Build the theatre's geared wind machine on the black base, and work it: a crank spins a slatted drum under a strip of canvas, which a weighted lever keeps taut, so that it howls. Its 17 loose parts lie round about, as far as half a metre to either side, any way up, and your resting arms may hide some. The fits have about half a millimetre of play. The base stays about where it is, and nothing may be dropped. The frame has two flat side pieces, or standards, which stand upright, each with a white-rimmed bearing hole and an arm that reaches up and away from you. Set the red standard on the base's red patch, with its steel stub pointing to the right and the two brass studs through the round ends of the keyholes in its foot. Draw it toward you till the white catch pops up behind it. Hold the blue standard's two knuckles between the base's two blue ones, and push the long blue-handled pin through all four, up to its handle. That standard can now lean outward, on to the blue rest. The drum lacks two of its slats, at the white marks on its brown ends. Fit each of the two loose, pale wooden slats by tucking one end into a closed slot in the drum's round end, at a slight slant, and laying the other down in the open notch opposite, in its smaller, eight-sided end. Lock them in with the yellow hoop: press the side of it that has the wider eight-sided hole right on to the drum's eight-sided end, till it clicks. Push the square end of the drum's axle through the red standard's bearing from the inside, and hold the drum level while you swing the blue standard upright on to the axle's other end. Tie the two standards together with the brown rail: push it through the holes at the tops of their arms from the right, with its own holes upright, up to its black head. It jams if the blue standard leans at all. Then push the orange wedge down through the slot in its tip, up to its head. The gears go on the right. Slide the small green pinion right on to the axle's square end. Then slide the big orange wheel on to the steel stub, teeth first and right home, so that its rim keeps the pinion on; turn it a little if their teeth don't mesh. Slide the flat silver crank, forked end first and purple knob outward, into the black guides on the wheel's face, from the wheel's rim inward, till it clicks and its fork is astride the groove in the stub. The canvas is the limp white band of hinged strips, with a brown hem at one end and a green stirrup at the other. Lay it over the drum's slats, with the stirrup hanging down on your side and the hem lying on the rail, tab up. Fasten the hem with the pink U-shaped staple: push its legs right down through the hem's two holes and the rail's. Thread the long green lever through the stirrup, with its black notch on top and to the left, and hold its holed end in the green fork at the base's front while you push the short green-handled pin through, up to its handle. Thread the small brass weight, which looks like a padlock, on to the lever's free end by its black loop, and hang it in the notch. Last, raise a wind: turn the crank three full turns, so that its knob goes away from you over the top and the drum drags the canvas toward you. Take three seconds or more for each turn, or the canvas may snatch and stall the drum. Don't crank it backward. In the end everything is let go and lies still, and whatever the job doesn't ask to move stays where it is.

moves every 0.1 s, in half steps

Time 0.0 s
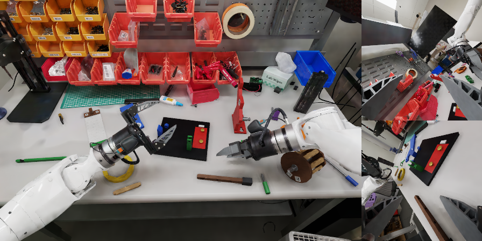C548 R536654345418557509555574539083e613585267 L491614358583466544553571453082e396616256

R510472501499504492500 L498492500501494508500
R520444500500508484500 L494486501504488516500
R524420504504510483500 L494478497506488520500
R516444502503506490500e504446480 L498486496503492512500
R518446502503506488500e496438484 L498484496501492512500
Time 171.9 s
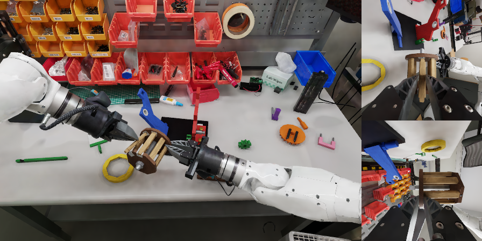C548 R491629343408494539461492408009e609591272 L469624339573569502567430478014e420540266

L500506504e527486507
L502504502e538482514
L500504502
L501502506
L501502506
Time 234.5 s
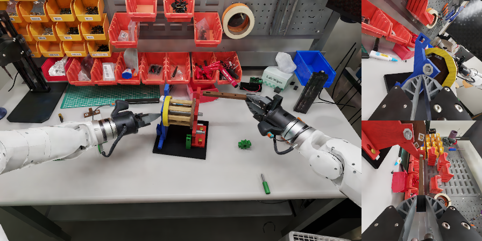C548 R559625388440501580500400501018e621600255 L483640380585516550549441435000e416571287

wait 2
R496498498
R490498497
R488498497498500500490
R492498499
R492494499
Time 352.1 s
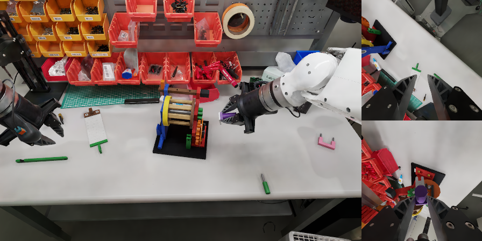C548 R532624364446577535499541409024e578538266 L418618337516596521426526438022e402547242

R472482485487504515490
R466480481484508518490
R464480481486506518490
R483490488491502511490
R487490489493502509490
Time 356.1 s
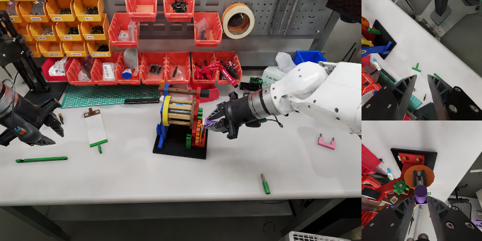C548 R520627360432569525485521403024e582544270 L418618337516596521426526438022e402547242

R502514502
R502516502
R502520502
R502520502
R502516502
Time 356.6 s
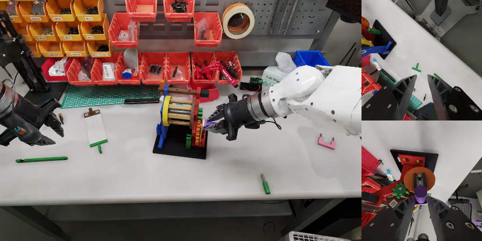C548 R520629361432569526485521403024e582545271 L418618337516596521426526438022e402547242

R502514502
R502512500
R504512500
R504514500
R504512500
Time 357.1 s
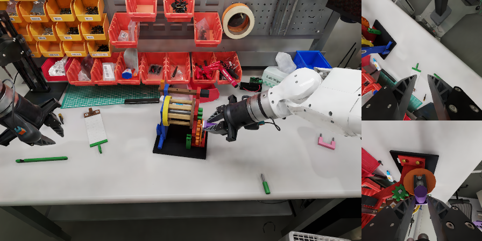C548 R520631361432569526485521403024e581546272 L418618337516596521426526438022e402547242

R504508498
R502506498
R502506498
R502506498
R502506498
R502506498
R500500500
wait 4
R500500500500500502514
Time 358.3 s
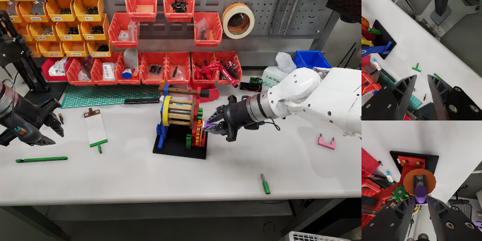C548 R520631361432569525485521403025e581546272 L418618337516596521426526438022e402547242

R500500500500500502510
R500500500500500502508
hold
hold
hold
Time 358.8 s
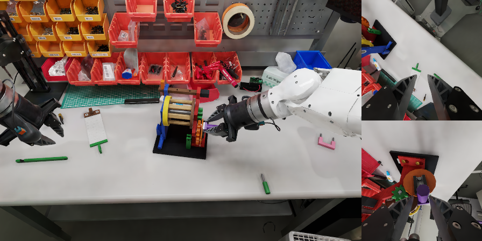C548 R520631361432569525485521403034e582546272 L418618337516596521426526438022e402547242

R510490497
R517480492
R533464491
R543456488
R532470495
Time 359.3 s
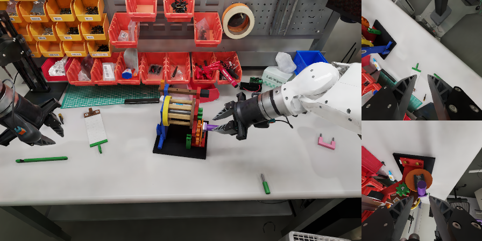C548 R526625359431568525485521403034e585544269 L418618337516596521426526438022e402547242

R512488501
hold
hold
L497516526505502506506
L493530553511504511506
L494536559513506513500
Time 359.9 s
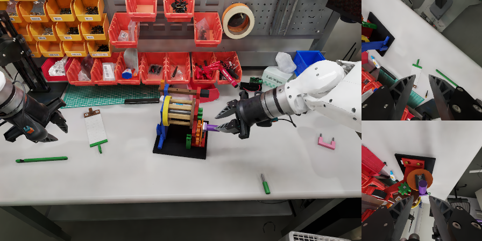C548 R527625359432568525485521403034e585543268 L416621344511596526423525441028e402548245

L494536559513506513500
L496538559513506513500
L496538559513504513500
L496538557513504513500
L496540557512506515500
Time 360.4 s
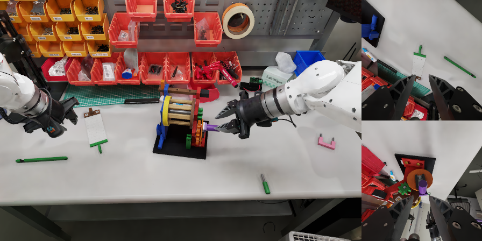C548 R527625359432568525485521403034e585543268 L414631360500592538418522447028e402551253

L496538557512506515500
L494534561512504515500
L492534561512504515500
L492536559512504515500
L492536559512504515500
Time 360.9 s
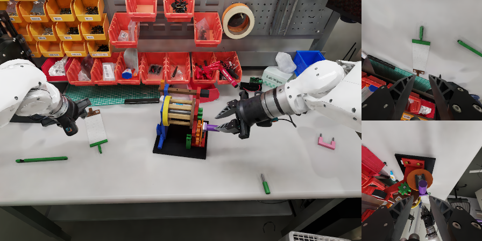C548 R527625359432568525485521403034e585543268 L412640376490587549413516453028e407553264

L492536561512504517500
L490534559512504517500
L492536559512504517500e539504552
L490536561512504517500e544508556
L489534553508504517500
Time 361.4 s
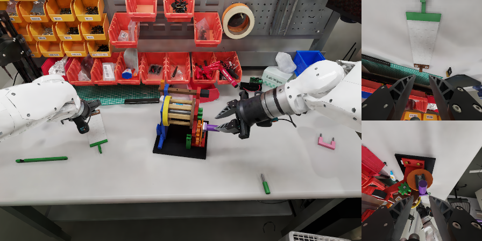C548 R527625359432568525485521403034e585543268 L410649391479579558410508457028e415555276

L491522533505502510500
L497516530505502508500
L495514533507502509500
L497516528505502508500
L498512522505500506500
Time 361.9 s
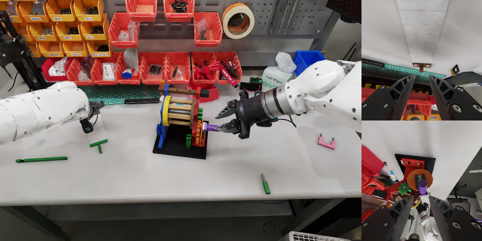C548 R527625359432568525485521403034e585543268 L408654399475574562409503459028e419559283

L498508520505500506500
L500508516503502506500
L498506516
L500506516502502504500
L499506514
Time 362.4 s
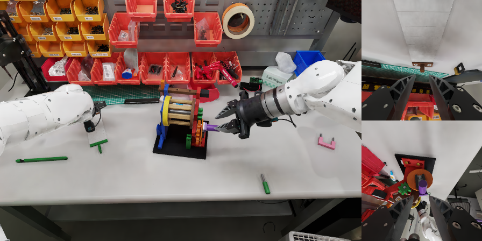C548 R527625359432568525485521403034e585543268 L408656403472572564409501459028e422562286

L499506512502500504500
L499500508
L502500504
hold
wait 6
L493516511
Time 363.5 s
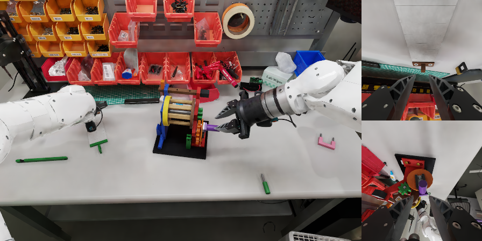C548 R527625359432568525485521403034e585543268 L407657404471571565409500459028e423563288

L486532523
L484536524
L486530523
L490524521
L492520517
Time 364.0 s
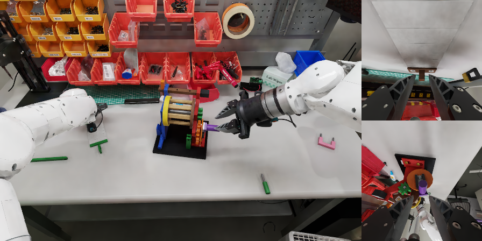C548 R527625359432568525485521403034e585543268 L404665410471571564409500459028e426571293

L495510511500500500472
L498504502500500500472
L502500500500500500486
L502500500500500500488
L502500500500500500488
L502500500500500500488
L504488496
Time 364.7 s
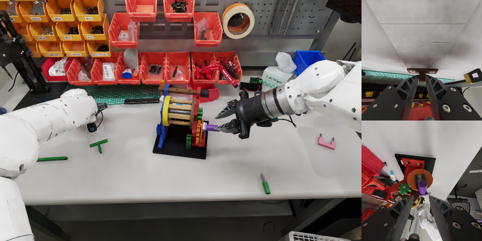C548 R527625359432568525485521403034e585543268 L404665411471571564409499459013e426572293

L503474494
L505462485
L505458473
L504474481
L499492494e504486498
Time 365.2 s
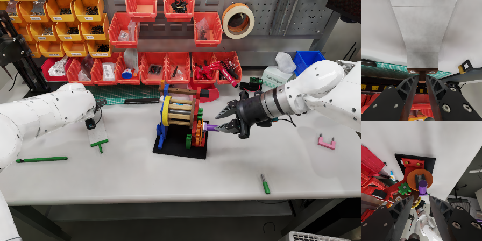C548 R527625359432568525485521403034e585543268 L406657407471571565409500459013e424565290

L496502496e508494501
hold
hold
hold
hold
L510466479
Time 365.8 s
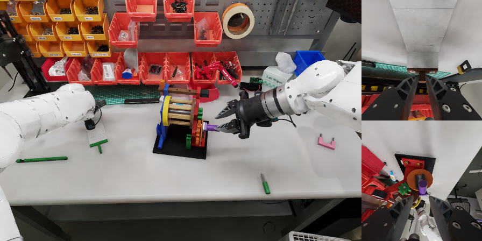C548 R527625359432568525485521403034e585543268 L406656406471571564409499459013e425563289

L520432458
L523416449
L523422445
L523422443
L525422445e500436440
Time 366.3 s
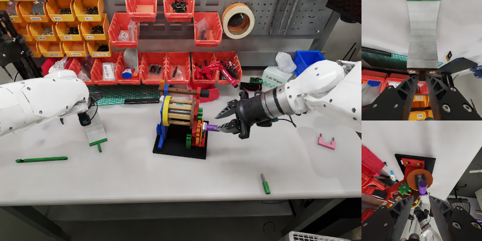C548 R527625359432568525485521403034e585543268 L412636394471571565409500459013e420548275

L525422445e506438439
L523420445
L523420445
L525418447
L529422451
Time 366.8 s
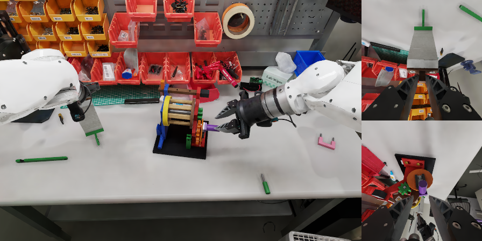C548 R527625359432569525485521403034e585543268 L418615380471571564409500459013e421536259

L531428453500502500490
L546446461500508500490e517470452
L558460472502512500490e520474462
L536482482500508500490
L543492488500508500490
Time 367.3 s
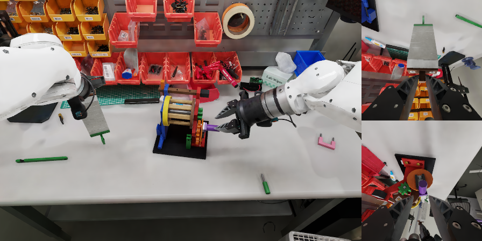C548 R527625359432569525485521403034e585543268 L429605372475571566406500465013e423530250

L561494488500512500490
L555494490500512500490
L555494490500512500490
L565494490500514500490
L557494490500512500490
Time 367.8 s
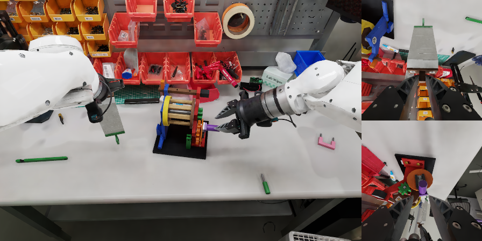C548 R527625359432569525485521403034e585543268 L443603370482570569403500475013e425529248

L555494490500512500490e520488494
L565494488500514500490
L553496491500510500490
L553496491502510500490
L565494490502514500490
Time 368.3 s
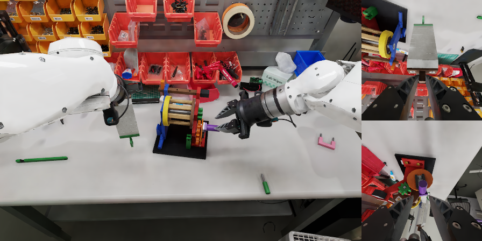C548 R527625359432569525485521403034e585543268 L458602367490570571401501485013e429527247

L557496488500512500490
L555494490502512502490
L565494490502514502490
L555496490502512500490
L553496491502512500490e526490495
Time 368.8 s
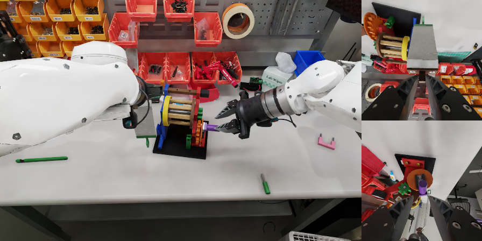C548 R527625359432569525485521403034e585543268 L473601365498569573400500496013e432525247

L563496488502512500490e532488497
L553494491502510502490
L553496491500512502490
L555496490500512500490
L556494492502510500490
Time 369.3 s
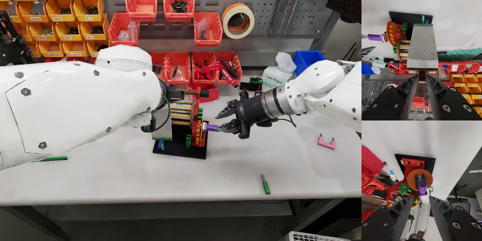C548 R527625359432569525485521403034e585543268 L487600362505568573400500506013e437523247

L530496497
L526496497502506500490
L526496497502506500490
L528498495
L522500496500504500490
